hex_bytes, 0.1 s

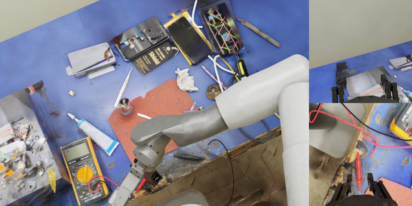R -29 1086 152, -10 98 -14, -83 -1 56, 31. L -434 817 194, -13 28 95, 99 -3 14, 72. Camera 1118, 0 95 32, 100 0 0

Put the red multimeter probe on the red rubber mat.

7F580F825800800800918800800800800800800000
